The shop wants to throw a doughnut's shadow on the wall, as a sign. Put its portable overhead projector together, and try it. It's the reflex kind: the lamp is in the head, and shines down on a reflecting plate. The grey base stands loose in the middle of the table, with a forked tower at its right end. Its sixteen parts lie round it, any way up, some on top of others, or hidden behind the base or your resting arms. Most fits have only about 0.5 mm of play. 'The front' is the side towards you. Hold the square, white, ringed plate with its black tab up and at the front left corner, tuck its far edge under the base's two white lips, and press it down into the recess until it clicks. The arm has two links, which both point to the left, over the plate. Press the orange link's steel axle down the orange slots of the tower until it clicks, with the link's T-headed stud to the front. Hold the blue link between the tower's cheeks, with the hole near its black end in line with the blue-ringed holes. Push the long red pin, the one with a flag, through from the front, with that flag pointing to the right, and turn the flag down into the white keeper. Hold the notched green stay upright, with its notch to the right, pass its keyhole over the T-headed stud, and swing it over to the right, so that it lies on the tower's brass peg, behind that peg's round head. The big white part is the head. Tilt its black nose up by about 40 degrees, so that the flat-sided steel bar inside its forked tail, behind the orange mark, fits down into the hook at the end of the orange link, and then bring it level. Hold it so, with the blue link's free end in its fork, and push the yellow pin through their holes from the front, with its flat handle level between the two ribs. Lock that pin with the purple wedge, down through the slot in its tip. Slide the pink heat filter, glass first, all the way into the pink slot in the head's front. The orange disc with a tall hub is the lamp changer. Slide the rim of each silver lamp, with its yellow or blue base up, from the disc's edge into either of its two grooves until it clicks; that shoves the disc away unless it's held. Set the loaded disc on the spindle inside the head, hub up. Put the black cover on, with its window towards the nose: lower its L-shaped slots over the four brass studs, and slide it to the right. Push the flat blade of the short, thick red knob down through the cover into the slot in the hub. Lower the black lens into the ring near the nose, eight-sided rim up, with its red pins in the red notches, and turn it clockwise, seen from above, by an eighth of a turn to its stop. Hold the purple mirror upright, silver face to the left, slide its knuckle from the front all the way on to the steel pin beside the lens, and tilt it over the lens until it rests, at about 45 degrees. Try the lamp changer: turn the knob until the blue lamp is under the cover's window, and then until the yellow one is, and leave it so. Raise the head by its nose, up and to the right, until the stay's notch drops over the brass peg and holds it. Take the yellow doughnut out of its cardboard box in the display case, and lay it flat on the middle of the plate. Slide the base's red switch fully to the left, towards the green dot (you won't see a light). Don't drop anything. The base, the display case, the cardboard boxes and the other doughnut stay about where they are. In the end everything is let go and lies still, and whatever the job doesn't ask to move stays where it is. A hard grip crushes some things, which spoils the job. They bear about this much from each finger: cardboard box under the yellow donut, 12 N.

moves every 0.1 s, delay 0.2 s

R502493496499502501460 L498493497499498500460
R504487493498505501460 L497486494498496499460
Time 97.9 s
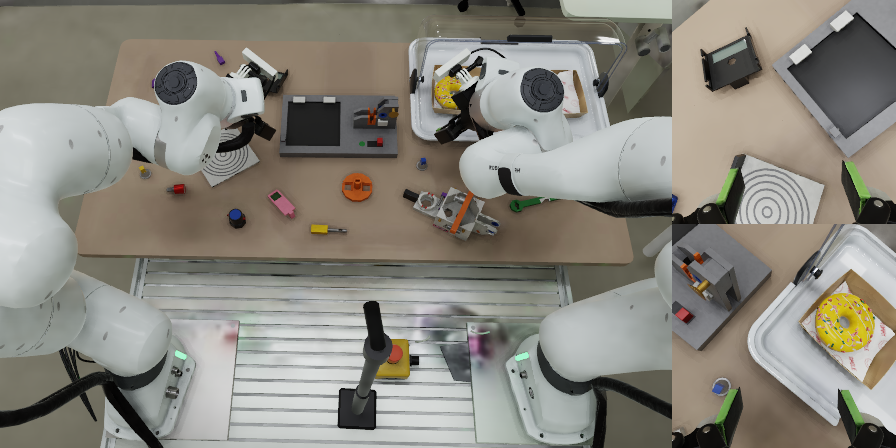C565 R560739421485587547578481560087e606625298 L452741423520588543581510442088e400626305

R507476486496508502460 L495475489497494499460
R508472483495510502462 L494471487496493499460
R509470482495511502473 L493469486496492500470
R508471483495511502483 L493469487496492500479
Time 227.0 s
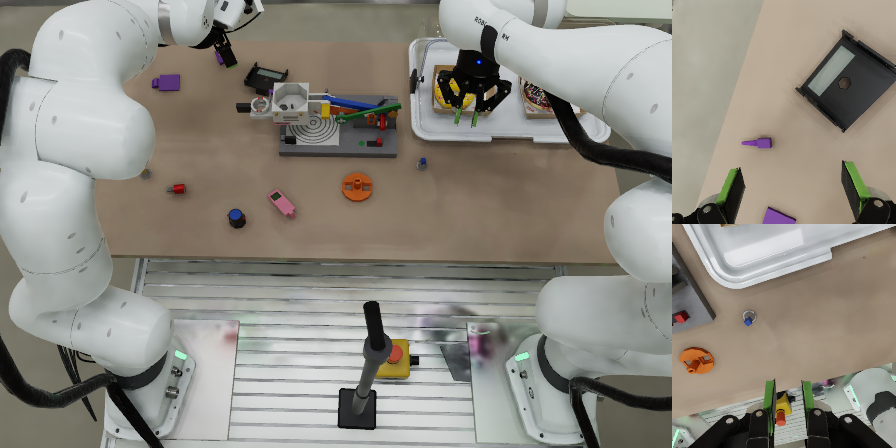C565 R560717405500596473595492471027e596627311 L431742474504597524536520409087e411638348

R506499498500501500500 L494504507502517508500
R506499498 L495503505502517508500
R506499498 L498502503502518508500
R505499497 L497502502501518508500
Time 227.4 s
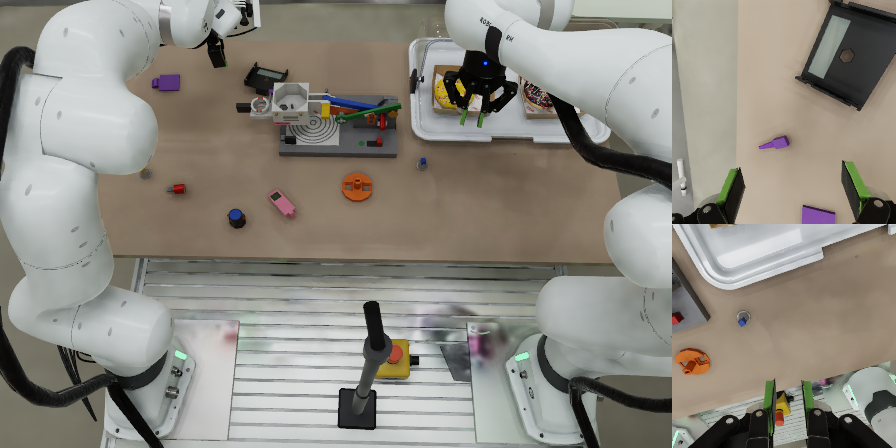C565 R563717404500596473595492470027e596626310 L429744477500597526512526404087e411640350

R504499498 L497502502501517509500
R504500498500501500500 L498503501501517509500
R503499498 L499503501501517509500
R503500498 L498503501500517509500
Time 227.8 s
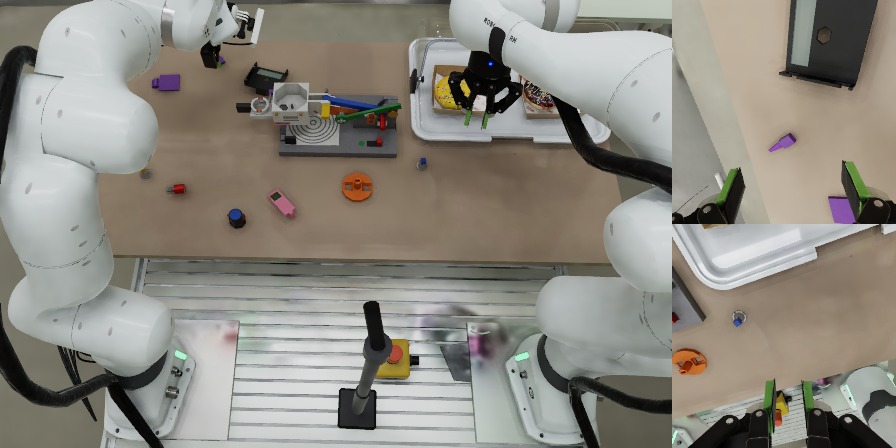C565 R564717403500596473595492469027e596626308 L428745478495596529480527406087e411640350

R502499498 L498503502500517509500
R503500499 L499503502500517509500
R503499499 L499503502500517509500
R502499499 L499503501500517509500
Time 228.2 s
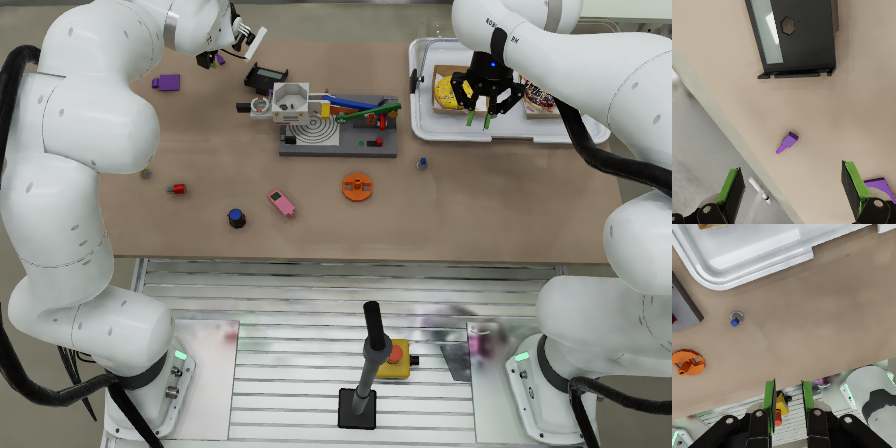C565 R566717403499596473595492469027e595626308 L427746478490595531453523415087e412640350

R501499498 L499503501500517509500
R501500499 L498503500499517510500
R502500499 L499503500499517510500
L499503501499517510500
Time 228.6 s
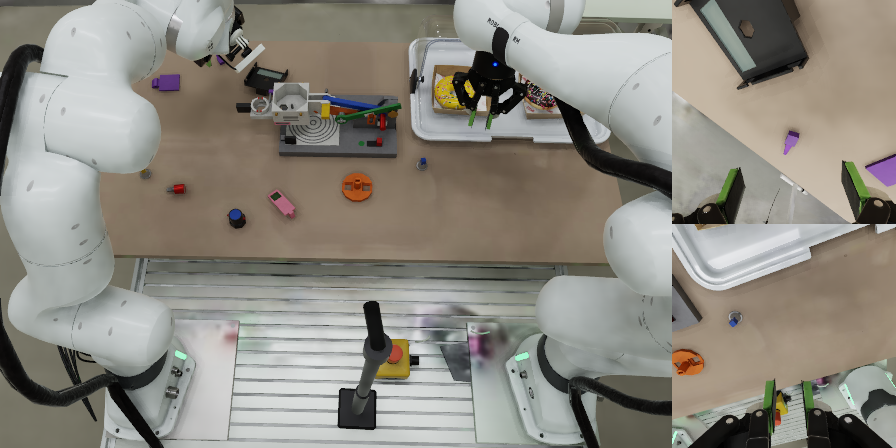C565 R566717403499596473595492469027e595626307 L427747478486593533433515428087e412641351

L499503501499517510500
L499504501498516510500
L500502501499509505500
hold
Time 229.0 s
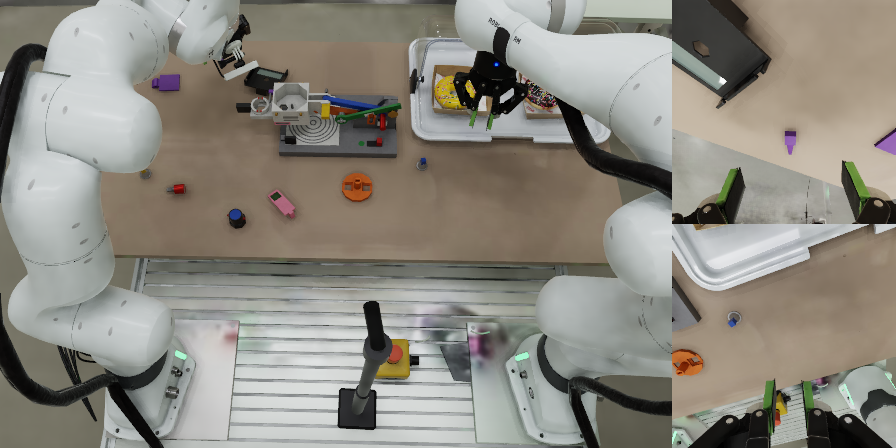C565 R567717403499596473595492469027e595626307 L427749479481591536415503447087e412641351

hold
hold
hold
hold
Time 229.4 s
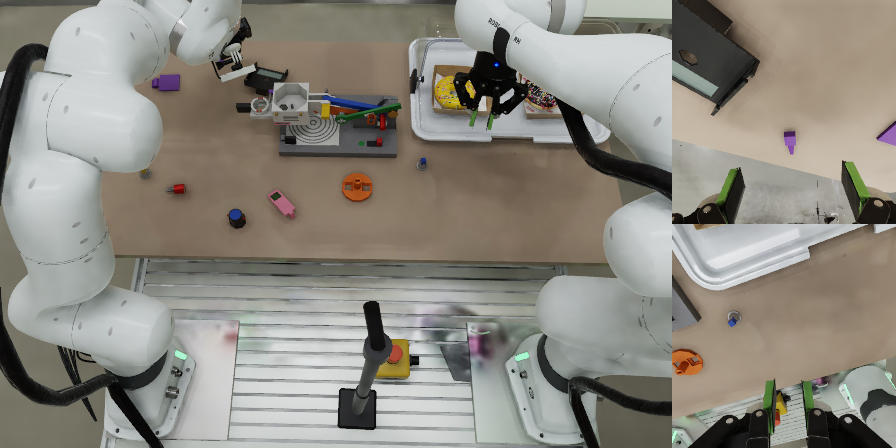C565 R566716402499596473595492469027e595626307 L427749479480591536413500451087e412641352

hold
L500499499500500500460
L500499499500500500460
L500500499500500500460
L500501499500500500461
L500500500500500500470
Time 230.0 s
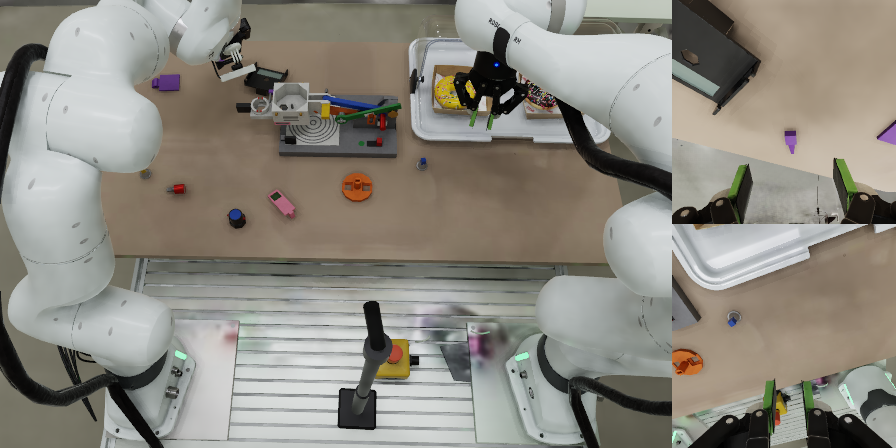C565 R567716402499596473595492469027e595626307 L427749479480591536413500451066e412641351

L500499500500500500479
L500500500500500500489
hold
hold
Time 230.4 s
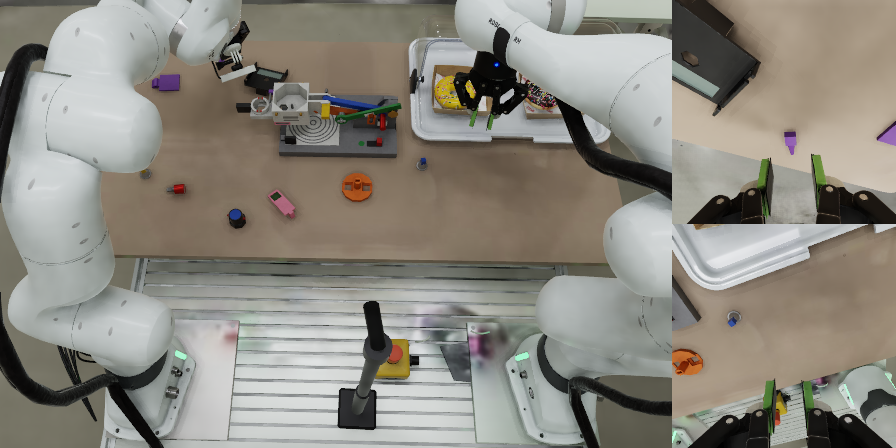C565 R567716402499596473595492469027e595626307 L427749479480591536413501451036e412641351

hold
L497510505
L495517509
L495520512
L497510508
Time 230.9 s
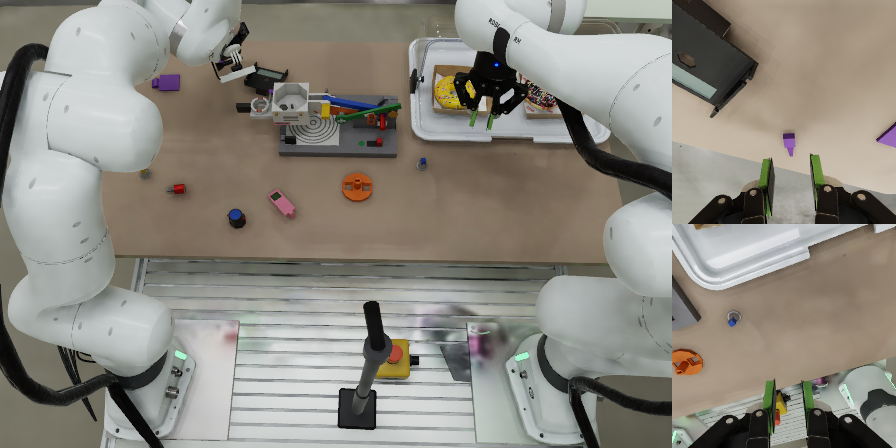C565 R567716402499596473595492469027e595626307 L426753480480591536413500451037e412642353

L498506505
L498507504
L497510505
L498508506
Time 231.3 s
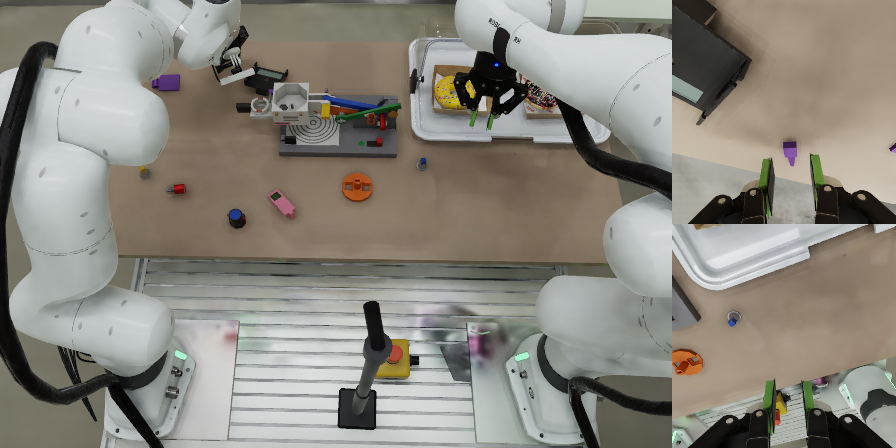C565 R567716402499596473595492469027e595626307 L425756482480591536413500451037e413645356

L498506504
L498506503
L498507504
L498506505501500501500
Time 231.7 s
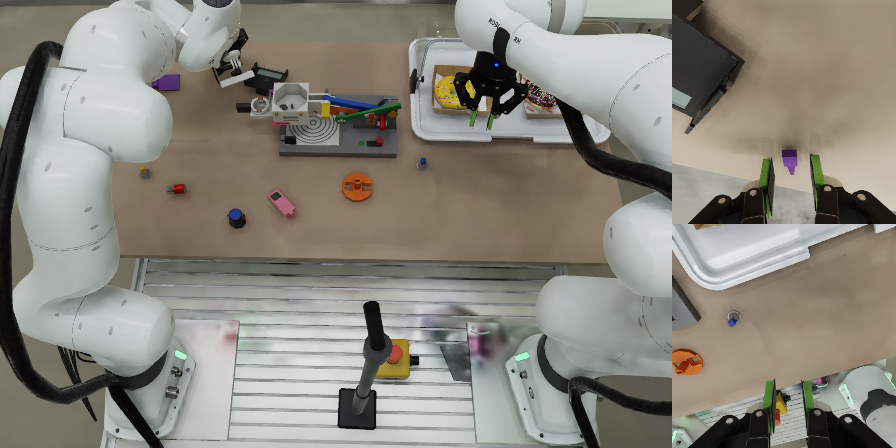C565 R567716402499596473595492469027e595626307 L424760483480591536413500451037e413647359

L499503503
hold
hold
hold
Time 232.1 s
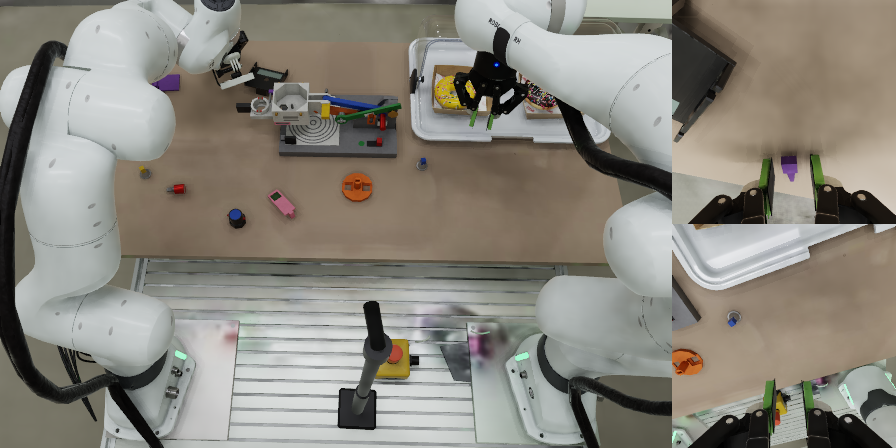C565 R567716402499596473595492469027e595626307 L424762484480591537413500452037e413648360

hold
L500499500500500500463
L500499500500500500463
L500500500500500500466
L500500500500500500475
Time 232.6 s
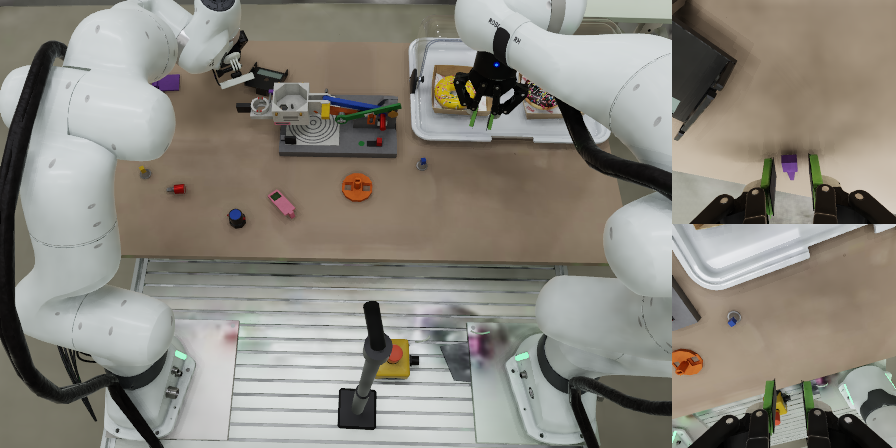C565 R567716402499596473595492469027e595626307 L424761484480591537413500451029e413648360

L500501500500500500485
L500500500500500500487
L500500500500500500487
L500493500500500500487
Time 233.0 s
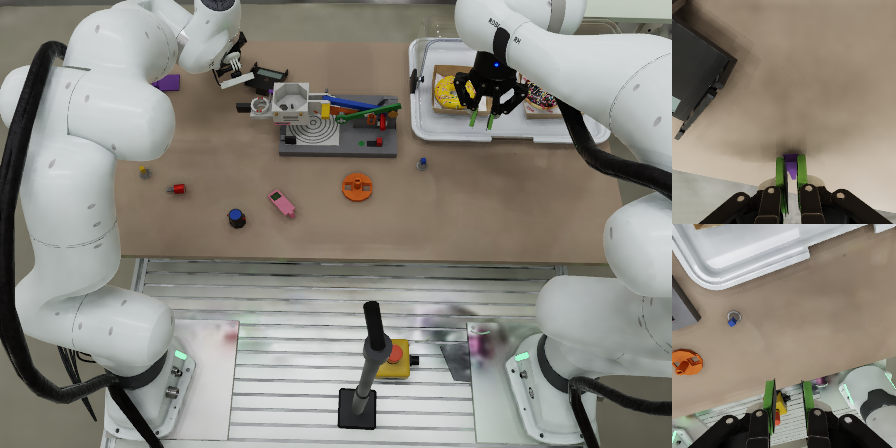C565 R567716402499596473595492469027e595626307 L424761484479591537413500451013e413647359

L500485500
L507475495499498496490
L514472490498496491490
L521477485497495487490
L523482483497494485490
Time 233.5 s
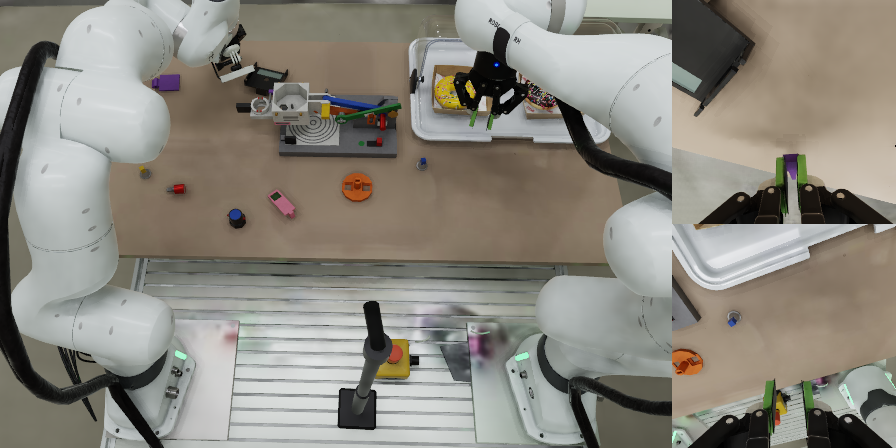C565 R567716402499596473595492469027e595626307 L427753483484592536415505448013e412644356

L526486482497493485490
L526485482497493485490
L526485482496493486490
L526486482495494485490
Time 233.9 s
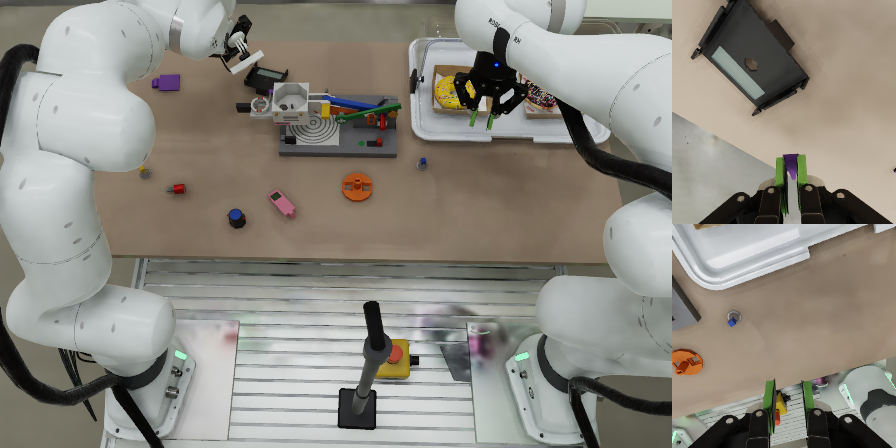C565 R567716402499596473595492469027e595626307 L435747477498595531422518440013e410640351

L527486482495494485490
L527485482495493485490
L527485481495493486490
L527485482494493486490
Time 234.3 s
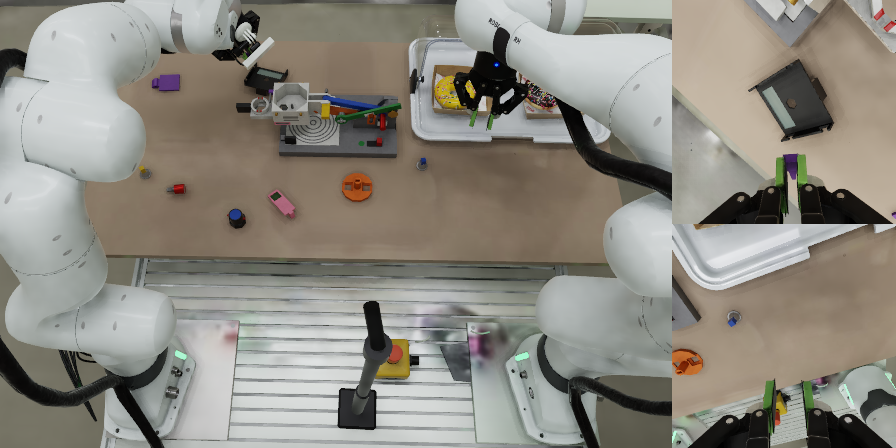C565 R567716402499596473595492469027e595626307 L446741469515596525434528430013e409637345

L526486482494493486490
L526485482494493486490
L527485482494493487490
L527485482493493487490
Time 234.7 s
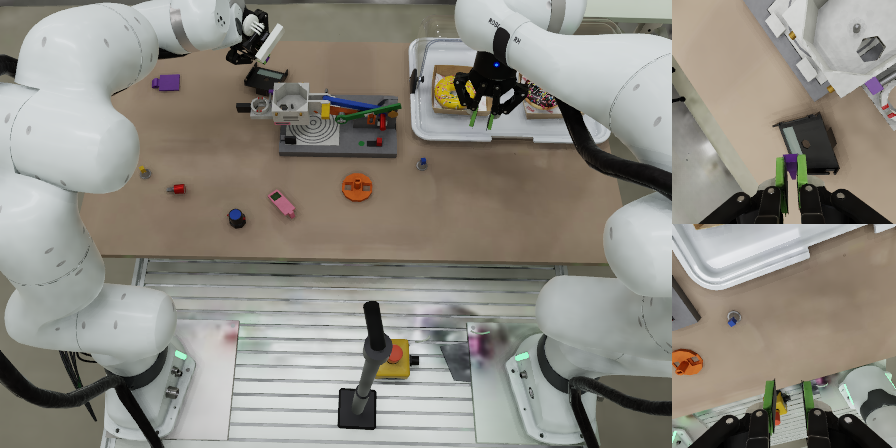C565 R567716402499596473595492469027e595626307 L457735462531593518448533421013e409634341

L526485483492493487490
L526485482492494486490
L526484482492494486490
L526485482492493487490
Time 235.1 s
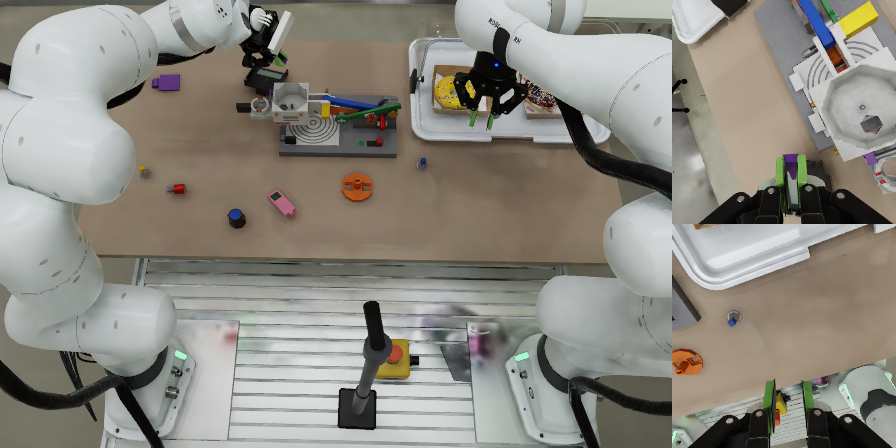C565 R567716402499596473595492469027e595626307 L468729454546588512463531412013e409632337

L526485483492494488490
L527485483492494488490
L516491490495496492490
L513494491496497493490
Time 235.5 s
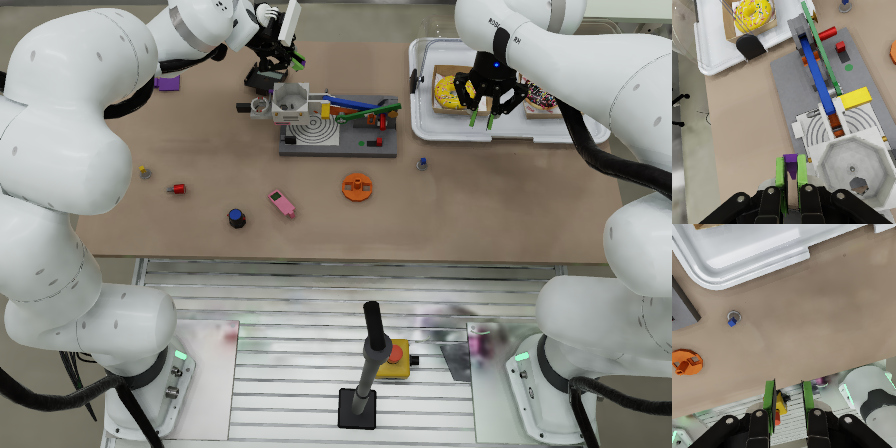C565 R567716402499596473595492469027e595626307 L479722446560580506477525406013e409631333

L514494491495497493490
L517492489495497492490
L511494493497498495490
L508497494493497492490
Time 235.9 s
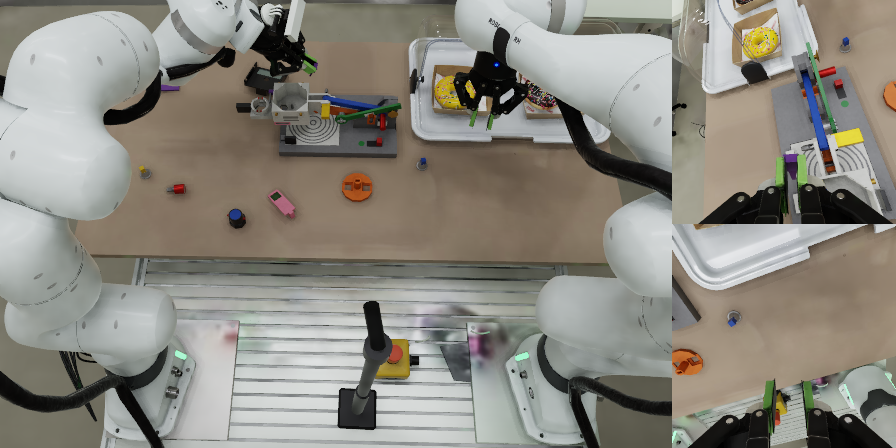C565 R567716402499596473595492469027e595626307 L485720442568573503484519403013e409631332

L508499495490495489490
L505500499494497491490
L503502500494498492490
L503503499491497490490
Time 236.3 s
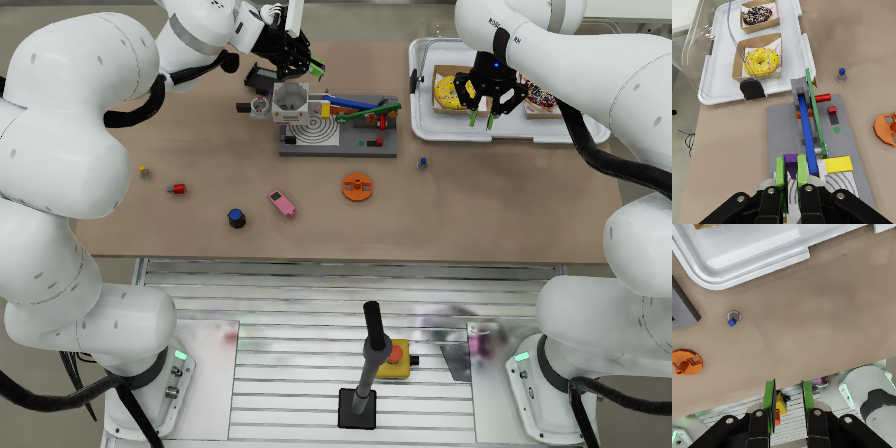C565 R567716402499596473595492469027e595626307 L489719439576565499491509401013e409631333

L501504501493497491490
L500505502494497492490
L503502500492497491490
L500505501491497490490
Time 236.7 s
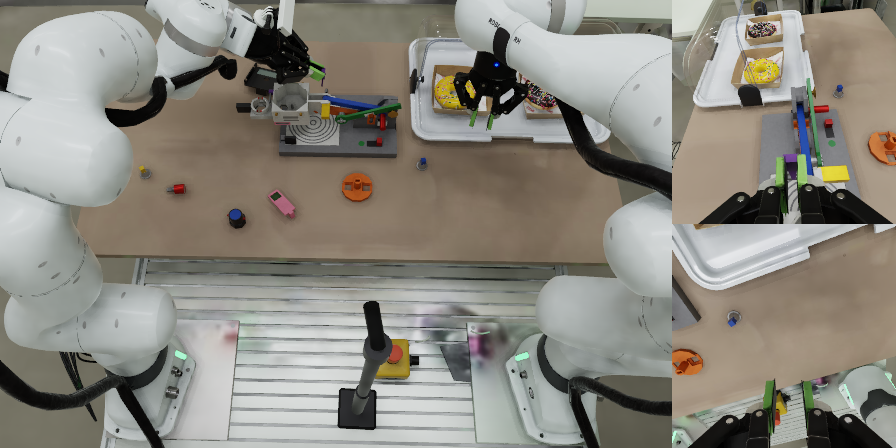C565 R567716402499596473595492469027e595626307 L489721439583556496496499400013e408632337

L499503503496499494490
L501498502
L502496501
hold
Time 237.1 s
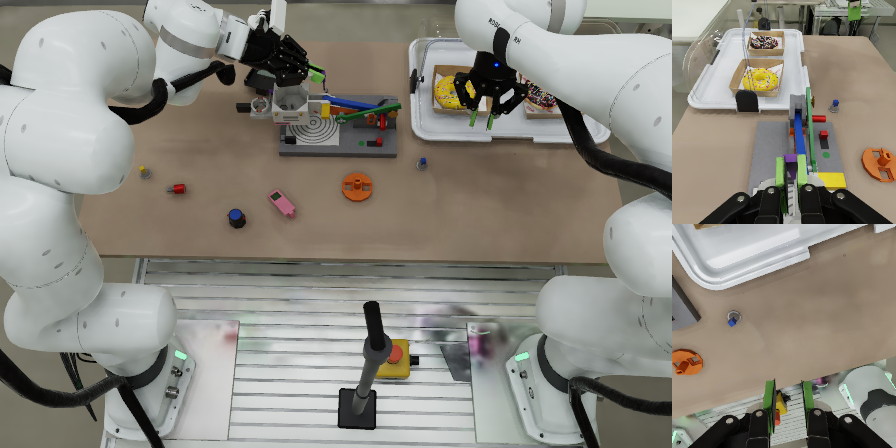C565 R567716402499596473595492469027e595626307 L489723439588548493498490401013e408634340

hold
hold
hold
hold
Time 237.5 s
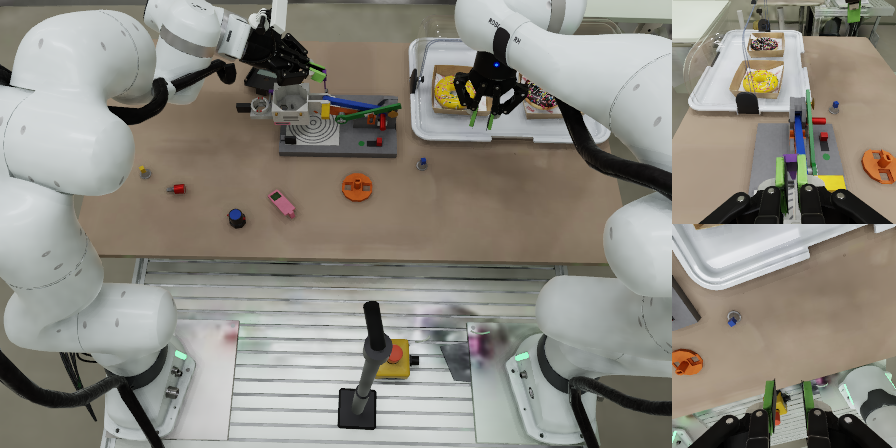C565 R567716402499596473595492469027e595626307 L490722439588548493498491400013e408634340

L501502501
L501505501
L500507501
L500506501
L500505501500499500490
L500506501
L500507501
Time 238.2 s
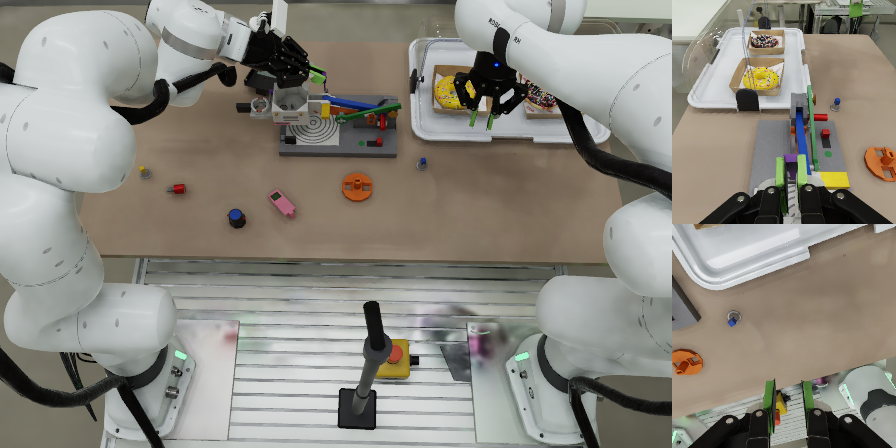C565 R567716402499596473595492469027e595626307 L490725439588548493498490400013e408634341

L501507500
L501506500
L501506500
L501509500
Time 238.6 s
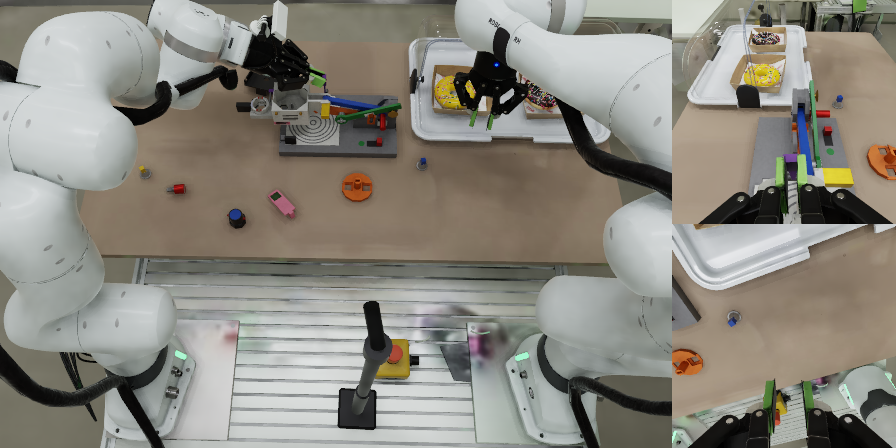C565 R567716402499596473595492469027e595626307 L490727439588548494498490400013e408635342

L500500500
hold
hold
hold
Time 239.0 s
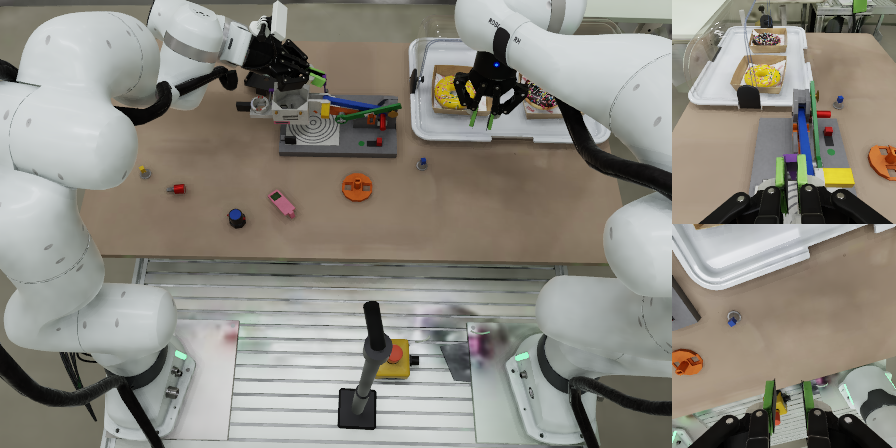C565 R567716402499596473595492469027e595626307 L490727440588547494498491400013e408635342

L501498499
L502495499
L502496499
L500498499
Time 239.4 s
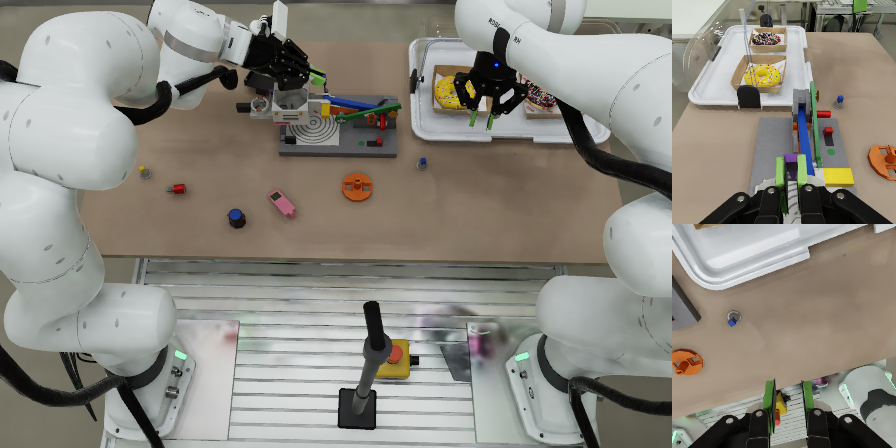C565 R567716402499596473595492469027e595626307 L490726439588548494498491400013e408635342

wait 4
L499502500499500499490
L499505500
L500507500
L501507501
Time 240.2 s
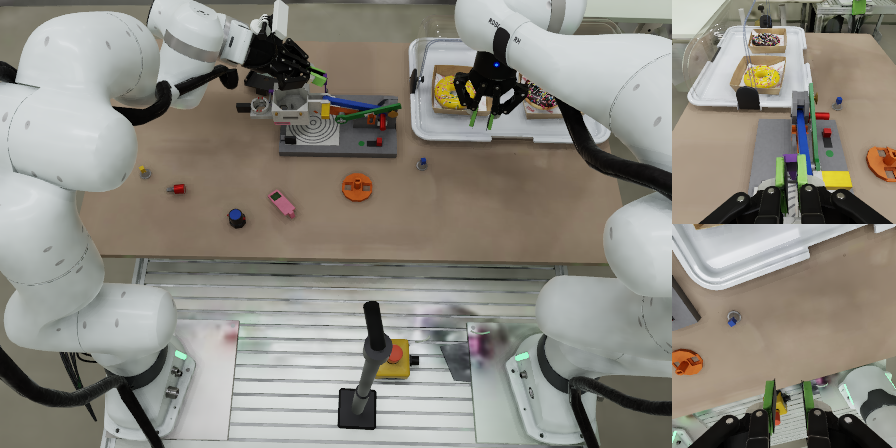C565 R567716402499596473595492469027e595626307 L490727439588547494498489401013e408635342

L501509500
L501512500
L500500500
hold
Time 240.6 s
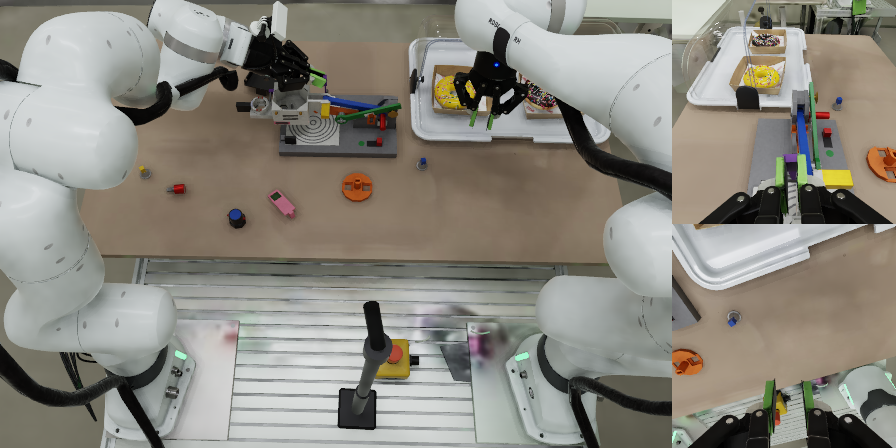C565 R567716402499596473595492469027e595626307 L490727439588546494498490401013e408635343

hold
hold
hold
L501499501
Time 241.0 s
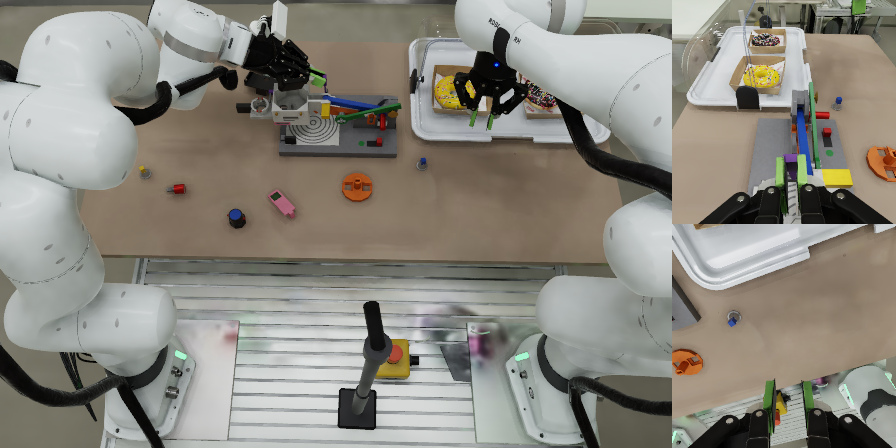C565 R567716402499596473595492469027e595626307 L490727439588547494498490401013e408635342

L501496501
L500496501
L500497500
hold
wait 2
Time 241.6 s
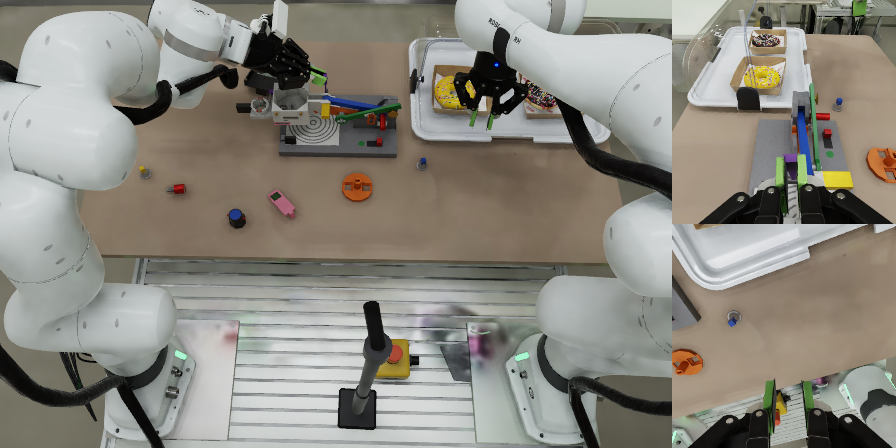C565 R567716402499596473595492469027e595626307 L490726439588547494498490401013e408635342

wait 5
L500502501
L501505501
L501507501
L501508501
L501509501
L500509501
L500508501
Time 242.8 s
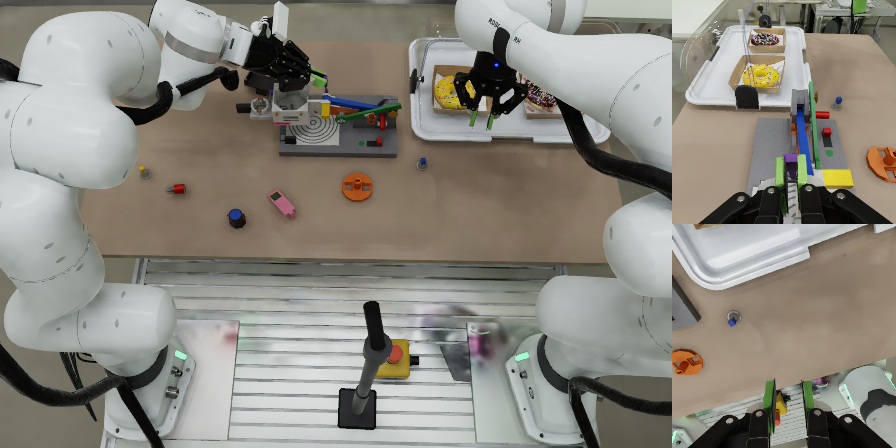C565 R567716402499596473595492469027e595626307 L490728439588547493498489401013e408635343

L500508501
L500509501
L500508502
L499507501
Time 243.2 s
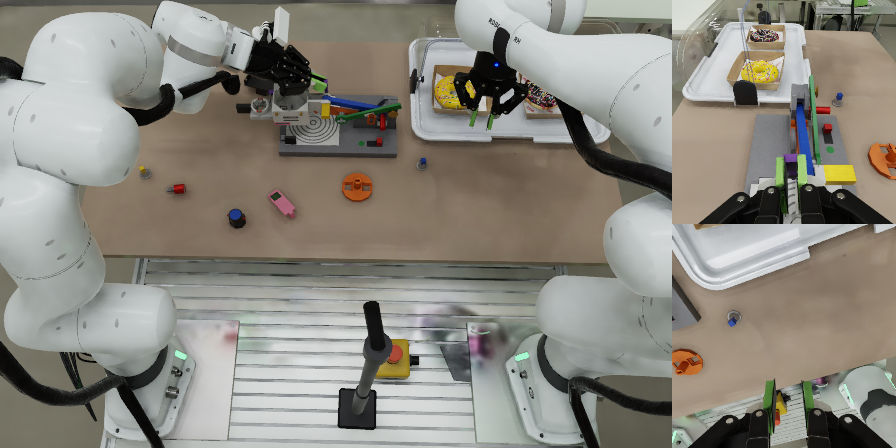C565 R567716402499596473595492469027e595626307 L490731439588547493498489401013e408636344

L500500500
hold
hold
hold
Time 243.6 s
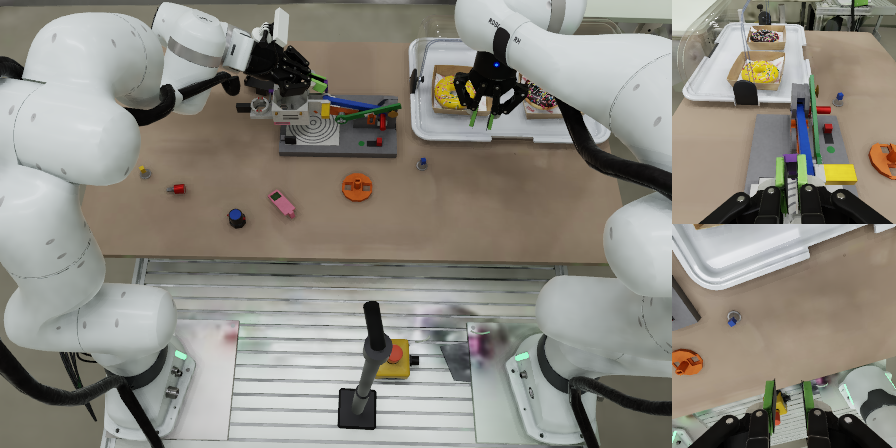C565 R567716402499596473595492469027e595626307 L490731439588547493498489401013e408636344

hold
L500501501500500500514
L500501501500500500510
L500501501500500500510
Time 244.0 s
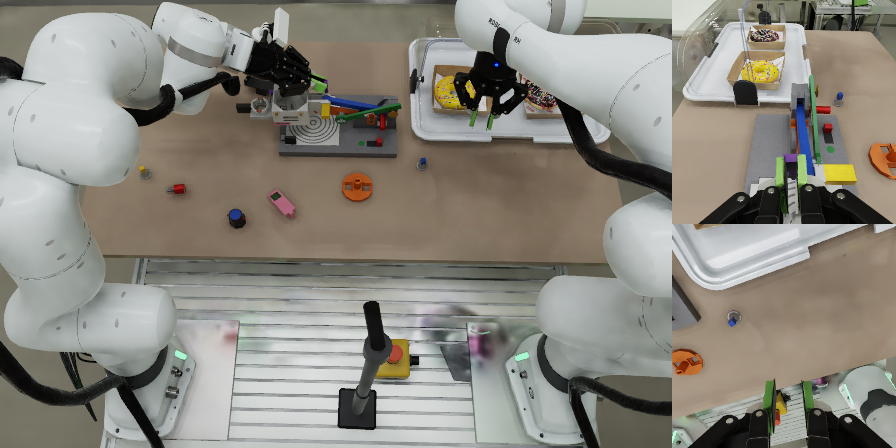C565 R567716402499596473595492469027e595626307 L490731439588547493498489401013e408636344

hold
hold
hold
hold
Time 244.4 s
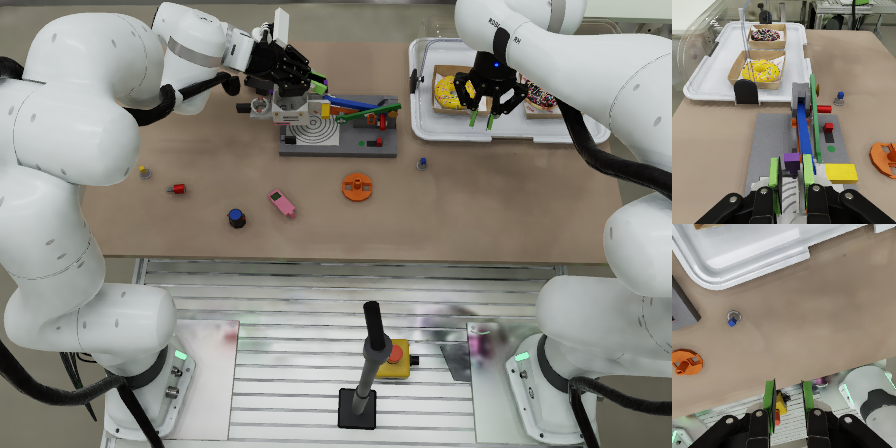C565 R567716402499596473595492469027e595626307 L490731439588547494498489401023e408636344

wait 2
L493496500500500500528
L486492500500500500528
L476488495502501502525
L472487489504503505517
L478492477507504509508
